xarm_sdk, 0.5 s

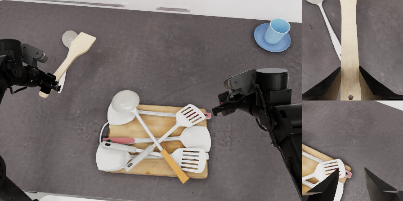R 380 -193 214, 59 31 -74, 47 -89 0, 41. L 423 355 109, 41 -20 -89, -38 -92 3, 29. Camera 35 1 854, 43 2 -90, 9 -100 2
right.set_servo_cartesian([380.1, -192.7, 213.7, 179.8, -42.0, 27.9])
right.set_gripper_position(395)
left.set_servo_cartesian([423.4, 355.2, 109.0, 177.8, -26.9, -21.5])
left.set_gripper_position(280)

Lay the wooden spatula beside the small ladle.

right.set_servo_cartesian([345.8, -137.9, 191.4, 180.1, -36.2, 31.7])
right.set_gripper_position(340)
left.set_servo_cartesian([455.3, 411.9, 90.5, 179.3, -26.7, -9.0])
left.set_gripper_position(0)
